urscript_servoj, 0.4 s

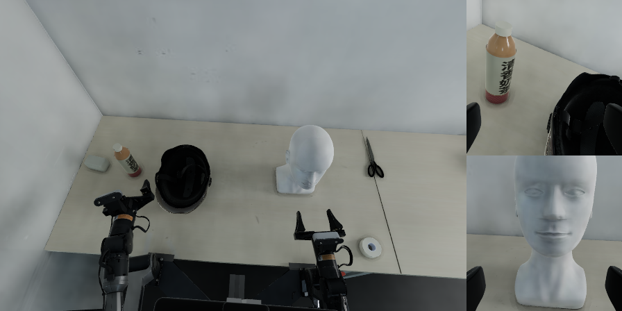R joints 7 1 1 -1 5 2, 187 -274 208, 99 12 -5, 12 -99 -1, 98. L joints 13 29 -25 -1 24 -14, 218 346 255, 90 21 -39, 31 -93 22, 98. Camera -85 -1 1012, 52 2 -86, 6 -100 2
servoj([0.1230, 0.0204, 0.0178, -0.0247, 0.0802, 0.0313]) # right
rq_move(0) # right
servoj([0.2346, 0.5109, -0.4439, -0.0101, 0.4218, -0.2392]) # left
rq_move(0) # left

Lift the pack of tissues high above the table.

servoj([0.3579, 0.8264, -0.6895, 0.0278, 0.5173, -0.3285]) # left
